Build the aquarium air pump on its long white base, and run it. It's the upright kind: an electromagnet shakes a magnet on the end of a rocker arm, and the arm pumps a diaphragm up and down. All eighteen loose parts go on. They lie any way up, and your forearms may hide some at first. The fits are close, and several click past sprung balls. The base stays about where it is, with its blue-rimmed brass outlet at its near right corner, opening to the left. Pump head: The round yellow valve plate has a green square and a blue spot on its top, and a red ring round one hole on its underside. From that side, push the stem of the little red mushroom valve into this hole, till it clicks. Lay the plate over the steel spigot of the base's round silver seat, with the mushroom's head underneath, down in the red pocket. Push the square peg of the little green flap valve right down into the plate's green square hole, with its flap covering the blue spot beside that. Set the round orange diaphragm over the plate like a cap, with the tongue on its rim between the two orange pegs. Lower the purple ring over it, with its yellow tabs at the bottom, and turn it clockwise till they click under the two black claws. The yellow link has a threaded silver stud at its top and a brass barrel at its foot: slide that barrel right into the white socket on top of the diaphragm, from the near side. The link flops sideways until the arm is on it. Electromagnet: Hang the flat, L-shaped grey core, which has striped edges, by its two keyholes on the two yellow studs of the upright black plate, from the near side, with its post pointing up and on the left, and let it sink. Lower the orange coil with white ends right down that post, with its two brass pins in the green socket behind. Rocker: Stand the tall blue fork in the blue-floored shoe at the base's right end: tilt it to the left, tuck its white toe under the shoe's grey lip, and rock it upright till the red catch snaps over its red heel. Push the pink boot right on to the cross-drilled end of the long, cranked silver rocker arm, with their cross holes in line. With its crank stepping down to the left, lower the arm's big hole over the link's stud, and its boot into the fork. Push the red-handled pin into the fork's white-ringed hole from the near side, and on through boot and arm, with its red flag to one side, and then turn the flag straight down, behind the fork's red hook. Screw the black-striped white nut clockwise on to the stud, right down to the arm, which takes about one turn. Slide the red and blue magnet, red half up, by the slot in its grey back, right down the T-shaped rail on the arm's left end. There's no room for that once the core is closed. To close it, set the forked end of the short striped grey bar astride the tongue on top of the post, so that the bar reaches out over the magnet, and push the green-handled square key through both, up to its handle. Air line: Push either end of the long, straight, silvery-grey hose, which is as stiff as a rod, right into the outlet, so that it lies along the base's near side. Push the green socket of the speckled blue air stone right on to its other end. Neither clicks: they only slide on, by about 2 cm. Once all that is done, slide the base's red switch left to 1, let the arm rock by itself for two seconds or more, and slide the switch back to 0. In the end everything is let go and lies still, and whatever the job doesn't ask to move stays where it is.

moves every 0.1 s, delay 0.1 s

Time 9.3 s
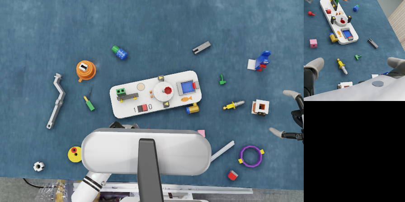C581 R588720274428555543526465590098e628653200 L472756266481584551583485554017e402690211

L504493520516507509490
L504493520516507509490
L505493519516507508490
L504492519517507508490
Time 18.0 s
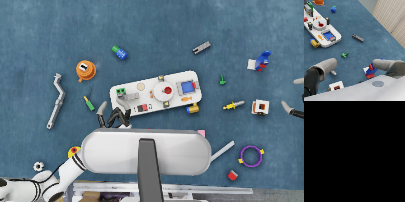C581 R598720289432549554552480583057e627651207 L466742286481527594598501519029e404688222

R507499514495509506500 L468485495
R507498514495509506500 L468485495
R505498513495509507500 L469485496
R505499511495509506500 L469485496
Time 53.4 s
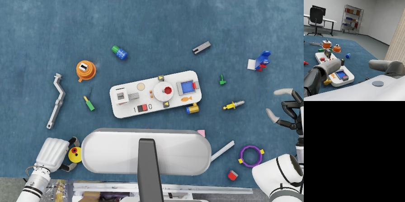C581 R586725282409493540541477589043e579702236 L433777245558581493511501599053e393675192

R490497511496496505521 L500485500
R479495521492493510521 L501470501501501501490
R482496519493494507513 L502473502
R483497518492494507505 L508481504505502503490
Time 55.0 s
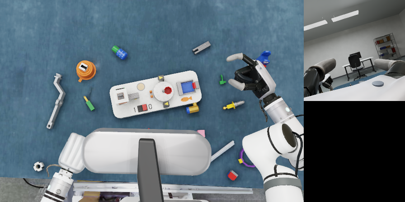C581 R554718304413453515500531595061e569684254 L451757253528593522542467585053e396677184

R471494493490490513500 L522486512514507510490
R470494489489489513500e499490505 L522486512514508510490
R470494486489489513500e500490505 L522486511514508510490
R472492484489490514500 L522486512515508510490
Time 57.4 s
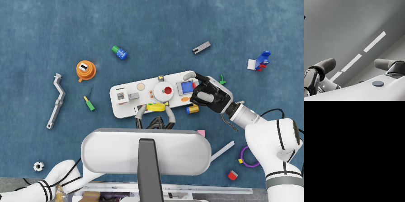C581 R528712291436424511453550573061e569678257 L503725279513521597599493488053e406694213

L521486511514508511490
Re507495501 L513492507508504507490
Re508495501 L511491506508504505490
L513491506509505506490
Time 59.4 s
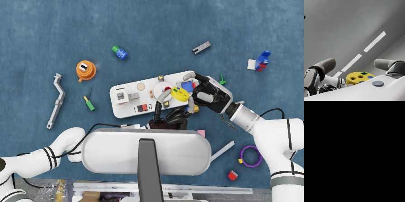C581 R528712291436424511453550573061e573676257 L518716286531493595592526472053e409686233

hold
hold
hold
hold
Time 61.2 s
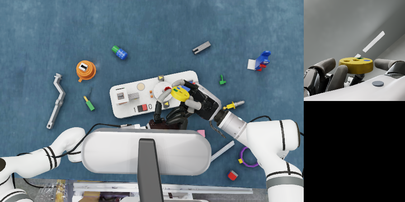C581 R520716287436424513454550573062e569678256 L518716286531492595592526472053e409686233

hold
hold
R499499500500500501460
R500499500500500501460
R500500499500500500460
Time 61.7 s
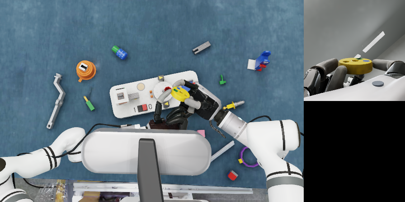C581 R520716287437424513454550573053e569678256 L518716286531492595592526472053e409686233

R500500500500500500460
R500500500500500500460
hold
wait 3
L500500500500500500520
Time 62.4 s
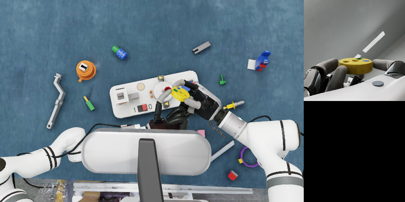C581 R520716287437424513454550573053e570678256 L518716286531492595592526472053e409686233

L500500500500500500520
L500500500500500500517
L500500500500500501506
hold
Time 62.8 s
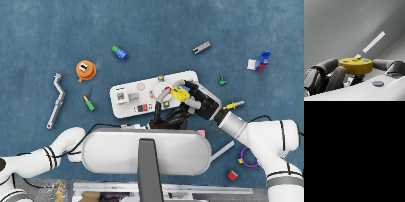C581 R520716287437424513454550573053e570678256 L518716286531492595592526472061e409686233

hold
hold
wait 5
R500499500504497495490 L496501486500500500506
R500499500508494490490 L492502471500500500506
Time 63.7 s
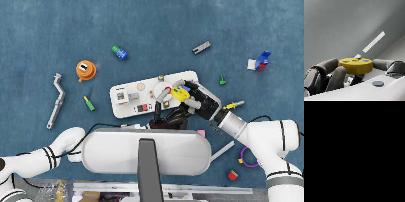C581 R520716287436424511454550573053e569678257 L518716285531492595592526472062e408686232

R501498501508495492490 L493503474499500500505
R501499501509495491490 L495494484493500499500
R501499500511494488490 L496484490488500499500
R502497502512493486490 L498477495484500499500
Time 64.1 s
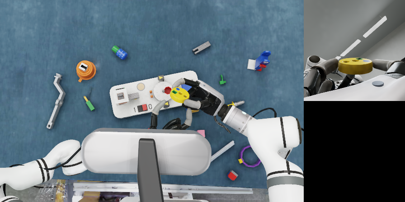C581 R520716286424435495455547576053e568673258 L515713276531501595593523470064e404682228

R501498501511492486490 L499475502482499499500
R501498501512492486490 L500479504482499499500
R502498500512493486490 L500484504482500498500
R502498501512493486490 L500490504482500499500
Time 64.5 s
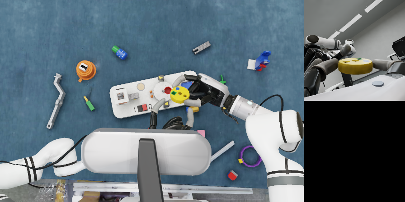C581 R520716287415452479456544578053e566667260 L514706277530524592593514466064e401672231

R502498501511493486490 L500492505482500499500
R501498501512493486490 L500495505482500499500
R501498501512493486490e493476502 L500496505482499498500
R502498501511493487490e493476501 L499498505482499498500
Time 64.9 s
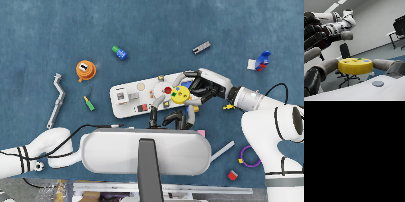C581 R520715286410475463456539581053e562659262 L515703279530548582593503464064e402659238

R502498501511493487490 L499500506482499499500
R501499501507496492490 L499500506482500499500
R501498501502499497490 L499499506482500499500
R502500500 L499499507483500499500
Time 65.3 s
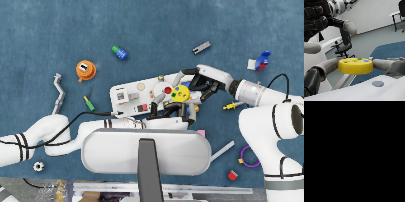C581 R520715287411492455455536582053e559652262 L515703280530569566594491466064e406647243

L499499507483499499500
L499500507483499499500
L499500506483500499500
L498500506483500499500
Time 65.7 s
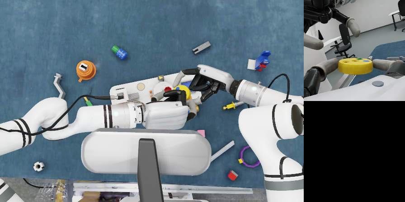C581 R520715287411493455455536582053e558652262 L515703282531584544594481471064e413637247

L498499507483500499500
L499500507482500499500
L499500507483500499500
L499500506483500498500
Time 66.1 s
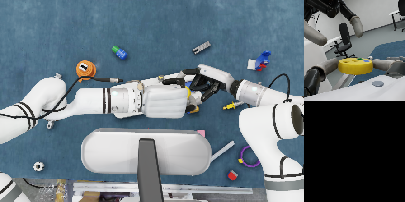C581 R521715287411493455455536582053e558652262 L515703284531593520594473478064e419633250

L499500505482500498500
L499500506482500499500
L500500506482500499500
L500500506483500499500
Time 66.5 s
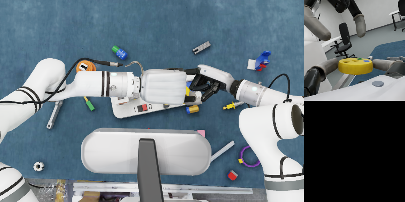C581 R521715287411493455456536582053e558652262 L514702286533594493593467488064e425634254

L499501505483500499500
L499502505482500498500
L499503505482500498500
L499504505482500499500
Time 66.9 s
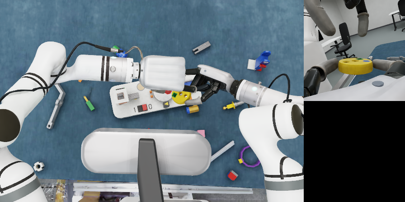C581 R521715287411493455455536582053e558652262 L515702288535587465593463500065e431640258

L499504505482500499500
L499504503490500499500
L499503501
hold
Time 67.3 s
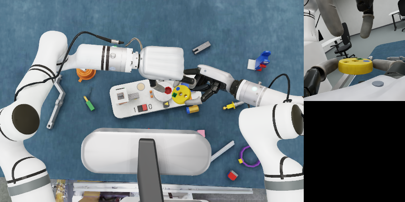C581 R521715287411493455455536582053e558652262 L514703289536580452593463506065e435646261

hold
hold
L502509498
L505516496500501500500
L506518496
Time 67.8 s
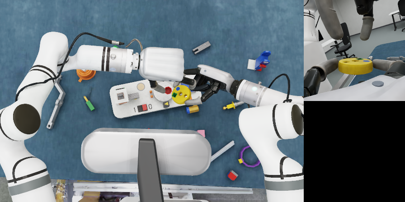C581 R521715287411493455455536582053e558652262 L515706288536580452592462506065e436648261

L503512498499501500500
L502509499
L503509498
L503509498
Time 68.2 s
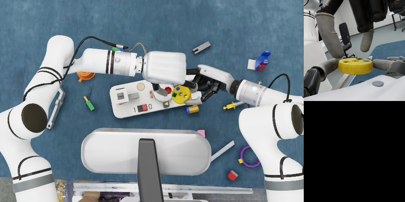C581 R521715287411493455455536582053e558652262 L517710288535579451592462505065e437652262

L503508499
L502505500
L502505499
L502507499
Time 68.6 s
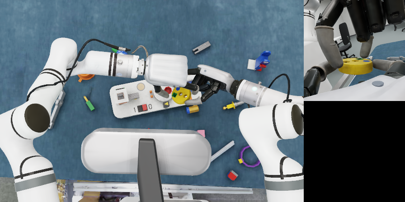C581 R521715287411493455455536582053e558652262 L518712287535580451592462505065e438654262

L502506499
L501503500
hold
hold
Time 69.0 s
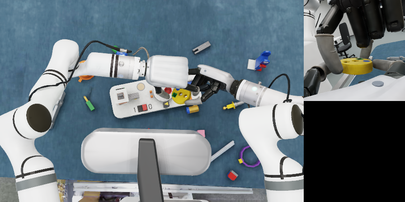C581 R521715287411493455455536582053e558652262 L518714287535579450592462505065e438655262

hold
L500501500501500500460
L500501500501500500460
L500500500500500500460
L500500500500500500460
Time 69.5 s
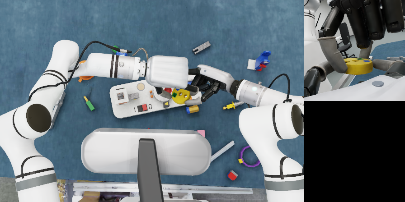C581 R521715287411493455455536582053e558652262 L518714287535580451592462505052e438655262

L500500500500500500460
hold
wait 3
R500500500500500500518
R500500500500500500518
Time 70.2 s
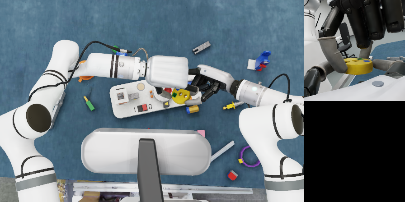C581 R521715287411493455455536582053e558652262 L518714287535580451592462505052e438655262

R500500500500500500515
R500500500500500500505
hold
hold
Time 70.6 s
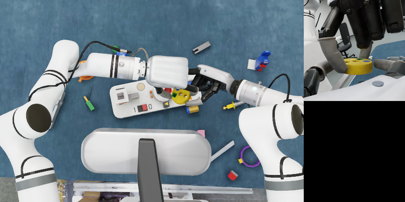C581 R521715287411493455455536582059e559652262 L518714287535580451592462505052e437654262

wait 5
R513501507 L491492498500498499490
R526502514 L483484495500497498490
R525503513 L485485496500498498490
R511507499505496497500 L483485494500497498490
R503512488510493496500 L476481491500496497490
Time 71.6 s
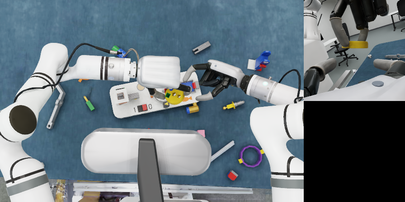C581 R528716290411494454455535582059e565654262 L513709285538579452591460508052e431649260

R501509489506495497500 L481486495500497498490
R497508488505496497500 L480491494500497498490
R493510483508494496500 L473490490500496497490
R490511480509494496500 L466488489500495496490
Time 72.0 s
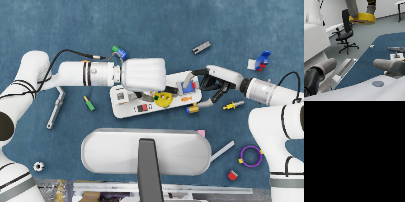C581 R528719285415505447450528582059e564655262 L504704283543578454590458513052e423644256

R494507488505497498500 L480493493500497498490
R494507489505497498500 L479497493500497498490
R493510486508495496500 L471498490500495498490
R491511481508493496500e491499499 L464499488500494498490
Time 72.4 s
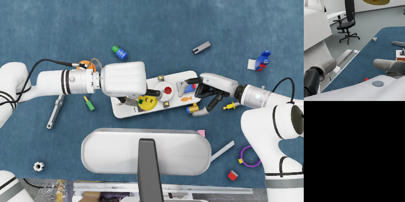C581 R525723279420517442446521581059e560656262 L491702280550576458587454519052e415642250

R494507488505496497500e496498500 L478499491500497499490
R494507489505496497500 L478499492500497499490
R493509488508495496500 L471499490501496498490
R491511484509494496500 L463501488501494499490
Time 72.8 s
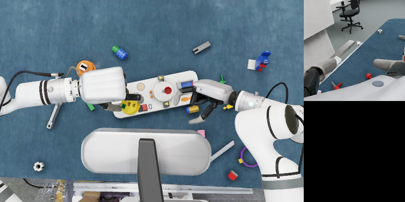C581 R522727274426528439441516579059e557656261 L480701277554575461584452524052e408641244

R494507489505496498500 L477500491500496500490
R493507490505496498500 L477499492500497500490
R492510489508495496500 L471499490501496499490
R490511486509494496500 L463501489501494500490
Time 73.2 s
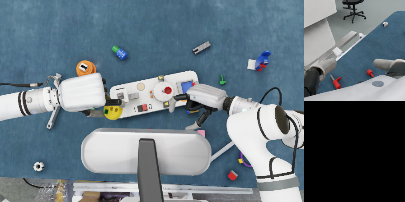C581 R520730270431537437437512576059e553657261 L471701274556575464583452529052e404641239

R494507491505496497500 L477500492500497500490
R494507492505496497500 L477500492500497501490
R493510491508494496500 L471500490500496501490
R491511488509494496500 L463502488500494502490
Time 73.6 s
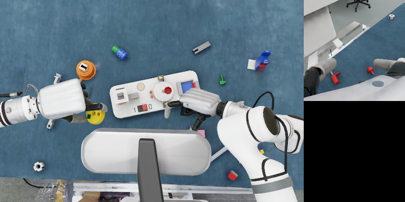C581 R517733267438547437432507573059e548657260 L460701271558575468581452533052e400641234

R494507492505496497500 L477501492500497501490
R494507494505496497500e494498498 L477502492500497501490
R493510495508495496500e492499497 L471503491500496501490
R490511493509494496500 L465506488499495502490
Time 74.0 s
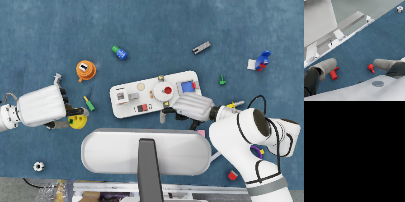C581 R514737264446557439427503568059e544658259 L448702268558576472580453538052e397642229

R494508494505496497500 L478504492500497502490
R494508495505496497500 L479507492500497502490
R493511497508495496500 L473511491499497502490
R491512495509494496500 L467515489498496502490
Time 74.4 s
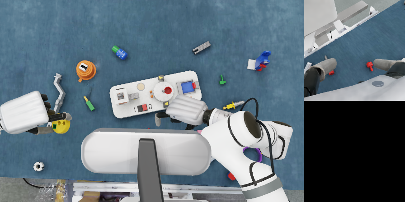C581 R511740263454567442422500562059e539658257 L436705265557578475579456544052e395645225

R495508496505496497500 L480509493
R492510498508494496500 L494503497
R489515499513492493500
R486518499514490493500
